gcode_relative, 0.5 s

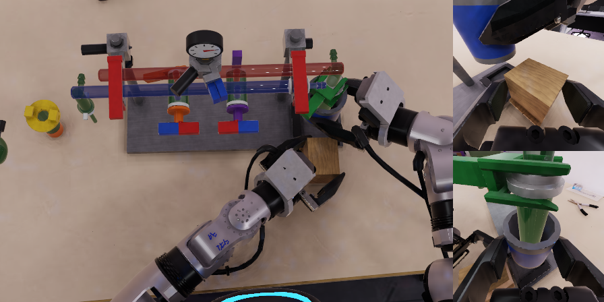R 385 -132 107, 48 81 -34, 86 -51 0, 58. L 317 -129 54, 56 -78 -27, -81 -58 1, 71. Camera 82 29 927, 28 -2 -96, -6 -100 0

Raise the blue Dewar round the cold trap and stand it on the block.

T1 G91 G1 X0.0 Y0.0 Z0.0 A0.0 B0.0 C0.0 S17.0
T2 G91 G1 X6.4 Y0.0 Z-7.1 A0.0 B-0.6 C0.5 S29.2
